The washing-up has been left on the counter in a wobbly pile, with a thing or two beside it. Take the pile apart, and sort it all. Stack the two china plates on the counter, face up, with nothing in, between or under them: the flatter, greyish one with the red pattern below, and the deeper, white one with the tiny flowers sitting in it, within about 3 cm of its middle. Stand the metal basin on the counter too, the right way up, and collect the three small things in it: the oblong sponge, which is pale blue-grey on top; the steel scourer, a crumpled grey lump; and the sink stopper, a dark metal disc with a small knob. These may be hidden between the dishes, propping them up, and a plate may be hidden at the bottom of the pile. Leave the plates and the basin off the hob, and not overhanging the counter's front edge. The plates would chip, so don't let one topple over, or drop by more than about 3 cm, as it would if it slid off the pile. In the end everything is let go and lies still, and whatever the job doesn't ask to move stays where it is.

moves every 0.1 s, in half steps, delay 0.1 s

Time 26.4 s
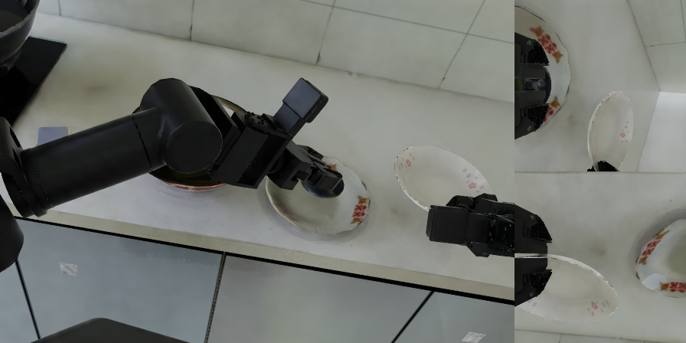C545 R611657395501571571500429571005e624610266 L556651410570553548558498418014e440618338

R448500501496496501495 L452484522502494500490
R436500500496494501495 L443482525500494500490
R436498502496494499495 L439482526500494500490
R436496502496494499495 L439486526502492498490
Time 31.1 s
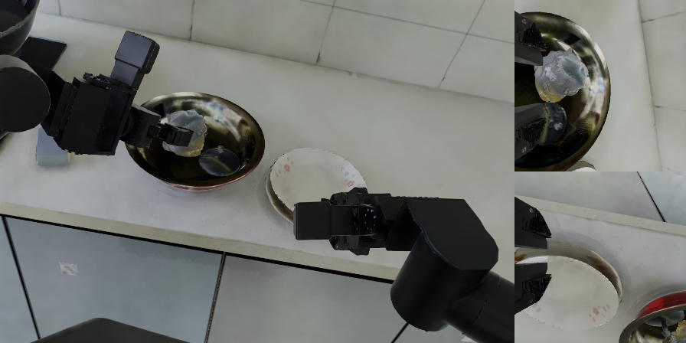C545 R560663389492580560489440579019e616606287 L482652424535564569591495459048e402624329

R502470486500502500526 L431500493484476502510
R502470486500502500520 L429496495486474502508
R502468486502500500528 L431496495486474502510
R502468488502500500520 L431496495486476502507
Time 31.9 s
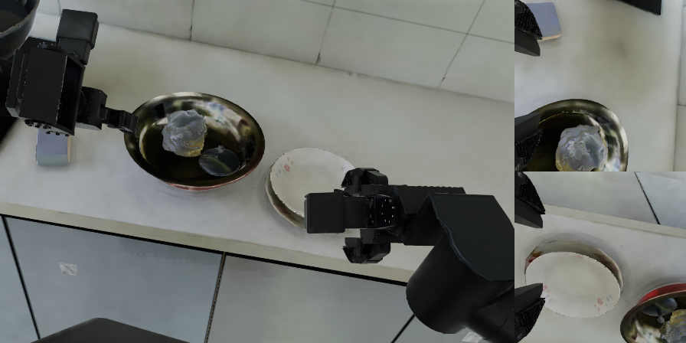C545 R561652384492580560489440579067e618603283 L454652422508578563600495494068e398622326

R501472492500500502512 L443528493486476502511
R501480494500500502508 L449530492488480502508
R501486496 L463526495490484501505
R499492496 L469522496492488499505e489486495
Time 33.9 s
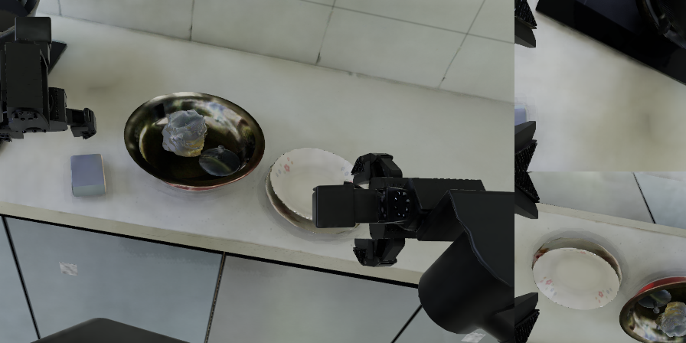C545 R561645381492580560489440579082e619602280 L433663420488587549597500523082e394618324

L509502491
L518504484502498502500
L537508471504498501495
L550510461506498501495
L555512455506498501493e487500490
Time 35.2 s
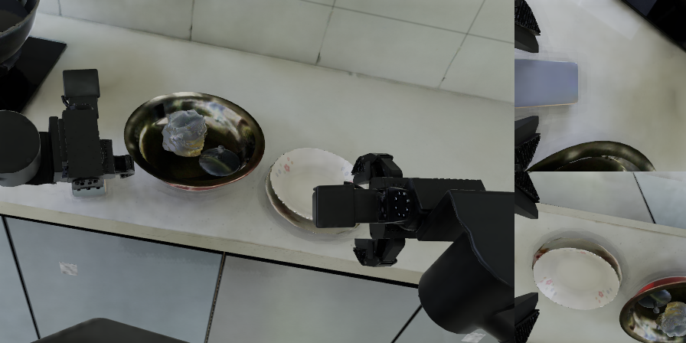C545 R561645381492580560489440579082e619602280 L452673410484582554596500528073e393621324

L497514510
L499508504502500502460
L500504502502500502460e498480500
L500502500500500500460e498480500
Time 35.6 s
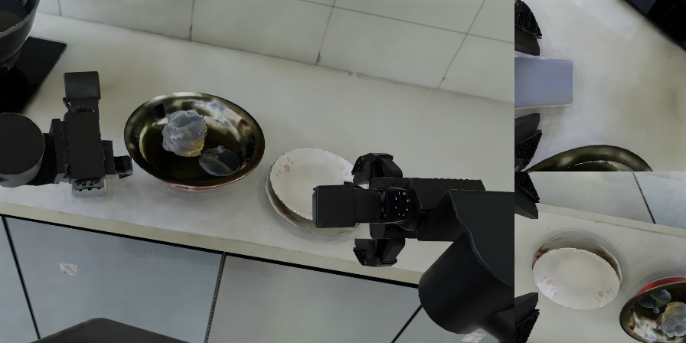C545 R561645381492580560489440579082e619602280 L451674411484582555596500528059e394621324

L498498500500500500460
L498502500500500500460
L498502500500500500460
L498500500500500500460
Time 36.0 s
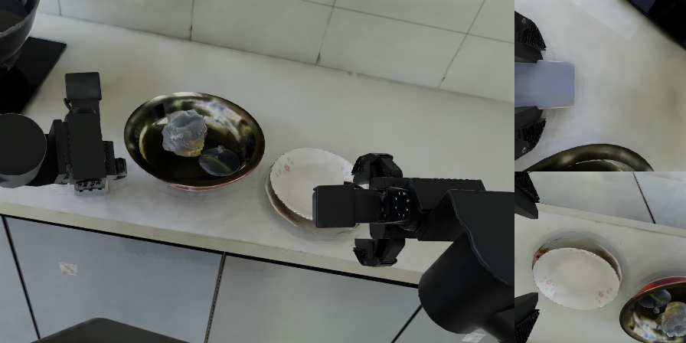C545 R561645381492580560489440579082e619602280 L452674411484582555596500528046e394619324

hold
L500490500
L500478500
L500454500
L500436500
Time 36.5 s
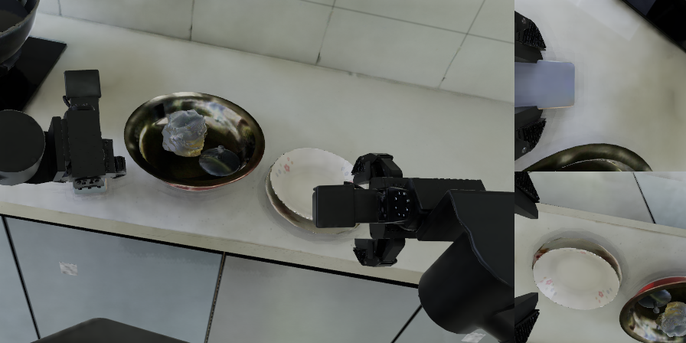C545 R561645381492580560489440579082e619602280 L451672411484582555596501528046e394617324

L501426504e500452500
L502428504e502448500
L501442504
L502460500
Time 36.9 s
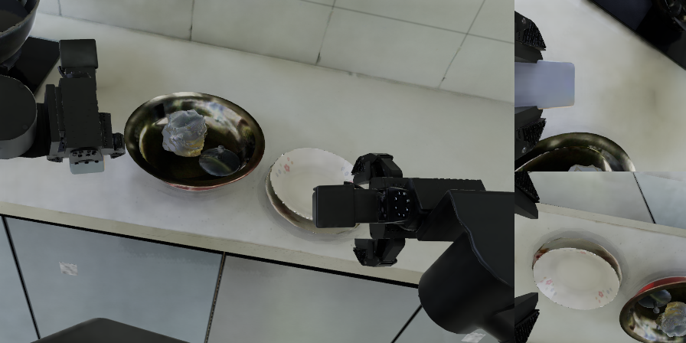C545 R561645381492580560489440579082e619602280 L451659411484582555596500528046e394610324

L502482500
L502490500e500486500
L502496500e500488498
L502496500
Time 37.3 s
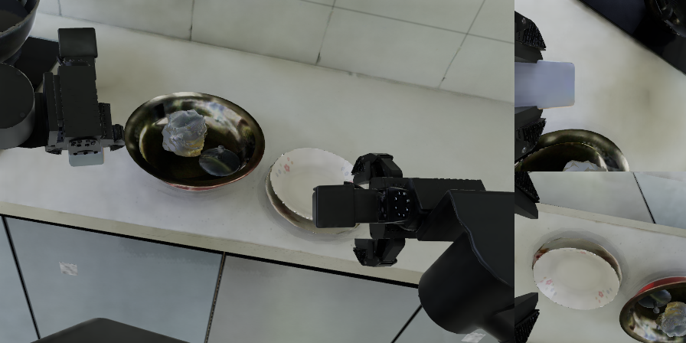C545 R561645381492580560489440579082e619602280 L451656411484582555596500528046e394607324

hold
hold
L510496501500502500490
L519494504498504500490
L537488507496506499490
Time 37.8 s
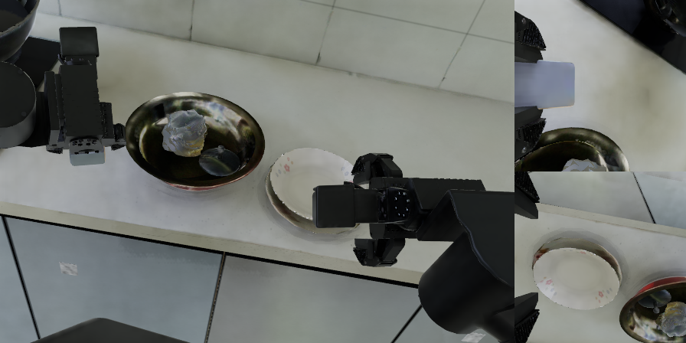C545 R561645381492580560489440579082e619602280 L453655411484582555596500527046e396606325

L552484512496506499490e539466519
L562484514496508499490e549462522
L561490516496508501490
L561498516496508501490
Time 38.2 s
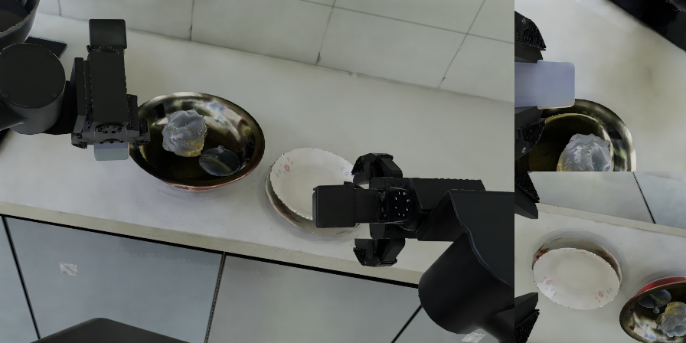C545 R561645381492580560489440579082e619602280 L463653413488584553597500523046e403602329

L564502514496510501490
L566502514496510501490
L566504514496508499490e563480516
L564504514494508499490e564480514
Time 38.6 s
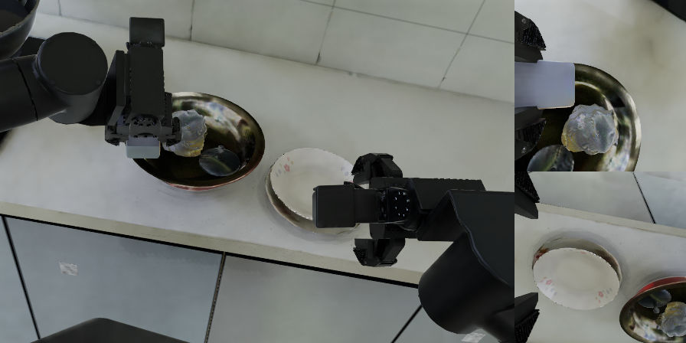C545 R561645381492580560489440579082e619602280 L476654416492586551599500516047e414600333

L558502515494508501490
L558510515496508501490
L558520511496508501490
L543534507494508501490
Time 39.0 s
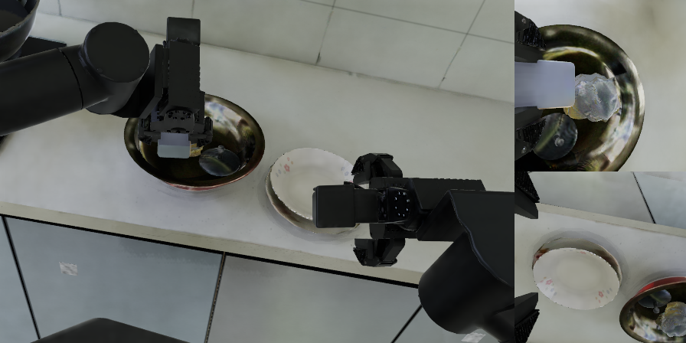C545 R561645381492580560489440579082e619602280 L489655419495587548599500510047e427598336

L529538504496506501490
L519536504498504500490
L511532505
L504528503
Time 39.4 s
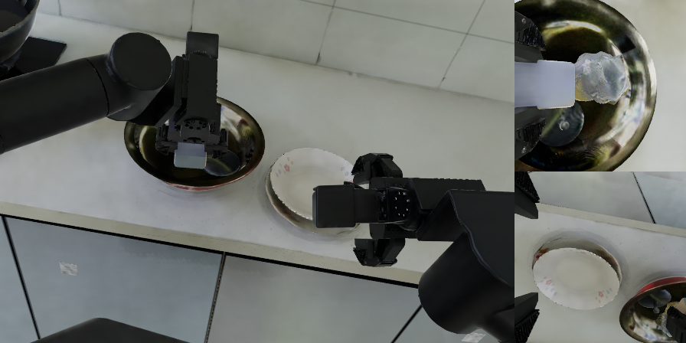C545 R561645381492580560489440579082e619602280 L496662420498589546600499506047e434601337

L501524504
L501518504
L501516504498502502490
L498512502
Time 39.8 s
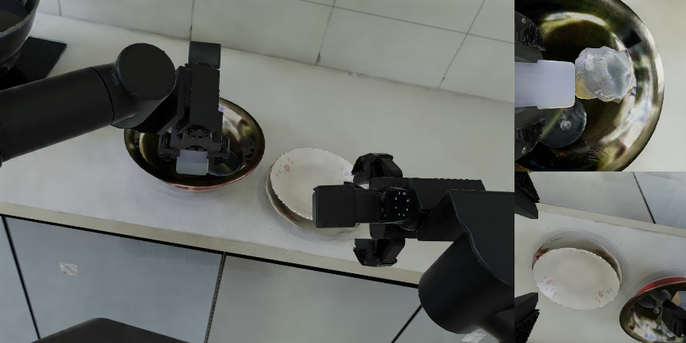C545 R561645381492580560489440579082e619602280 L496665420498589545600500505047e435602337

L498512502
L498516502
L496514502
L496508502500500500516
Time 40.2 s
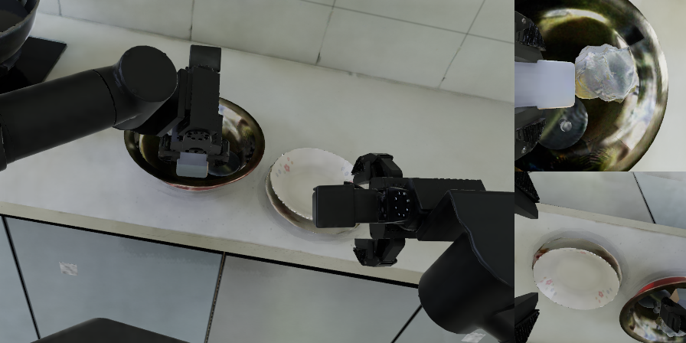C545 R561645381492580560489440579082e619602280 L496667420498589545600500505047e436603337

L498504502502500500516
L496502502502498502514
L496502501500500502506
hold
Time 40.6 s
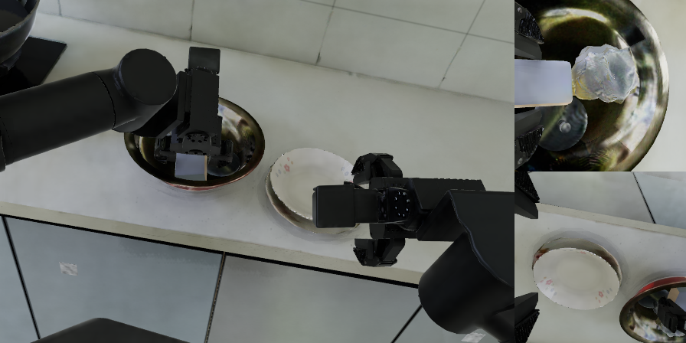C545 R561645381492580560489440579082e619602280 L496667421498589545600500505061e436603337

hold
hold
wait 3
L502486498
L501472496
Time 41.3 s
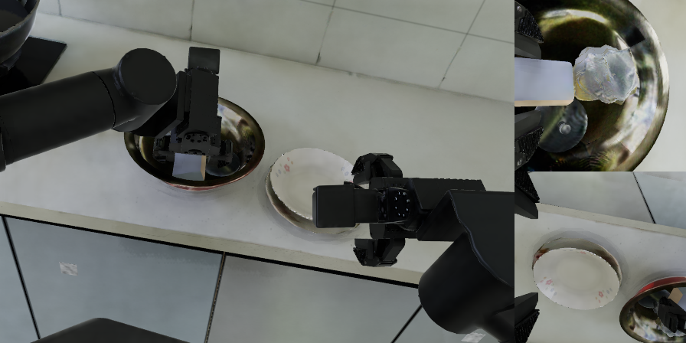C545 R561645381492580560489440579082e619602280 L496667421497589545600501505061e436602337

L502438488500500498512
L504412483500500498512
L506398481502500498519
L505400477502500498513
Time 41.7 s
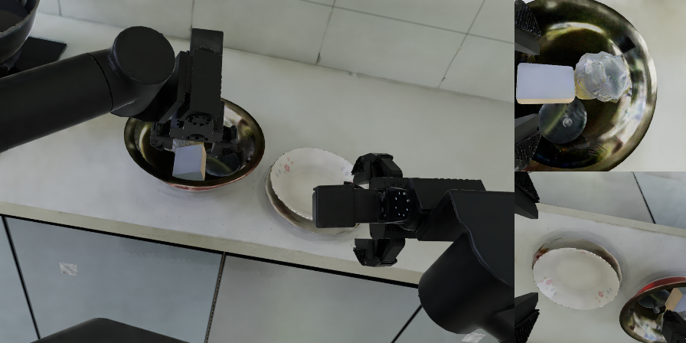C545 R561645381492580560489440579082e619602280 L496656418497589545600501505071e435598336

L503424479500500498508e493478495
L502448486e496488497
L503478494
L502492498
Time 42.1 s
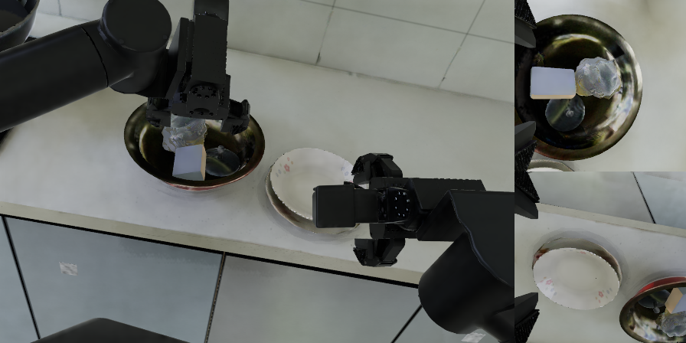C545 R561645381492580560489440579082e619602280 L496643415497589546600501505082e434594335

L502494498
L502494498
L502494498
hold
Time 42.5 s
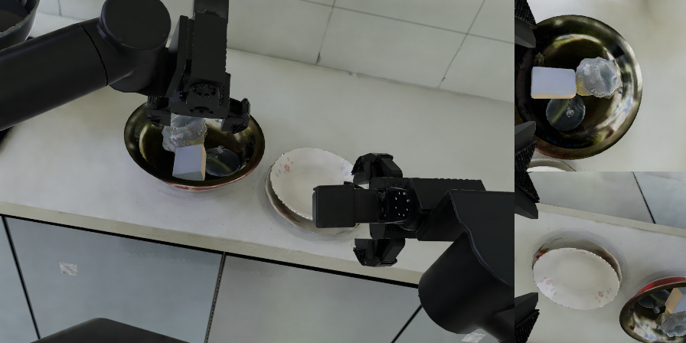C545 R561645381492580560489440579082e619602280 L496642415497589545600501505082e434594335

hold
hold
hold
hold
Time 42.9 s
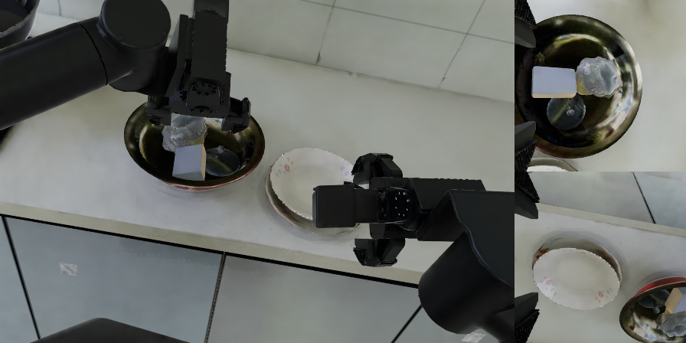C545 R561645381492580560489440579082e619602280 L497642414497589545600500505082e434593335

hold
hold
hold
hold
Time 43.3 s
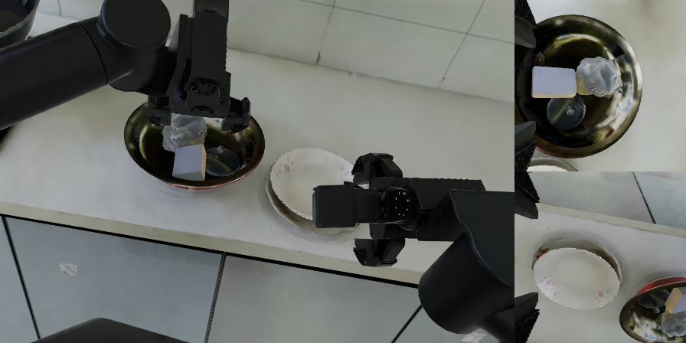C545 R561645381492580560489440579082e619602280 L497642414497589545600500505082e434593335

hold
hold
hold
hold
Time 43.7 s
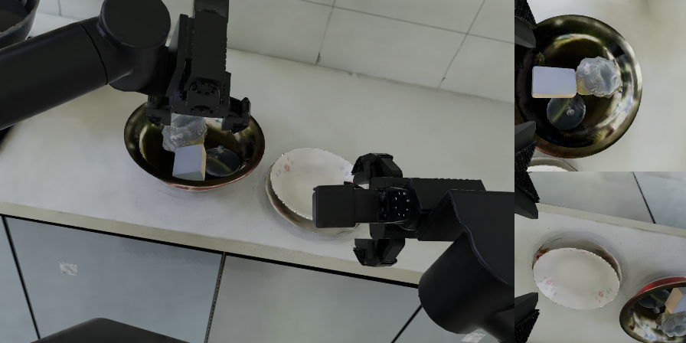C545 R561645381492580560489440579082e619602280 L497642414497589545600500505082e434593335

done
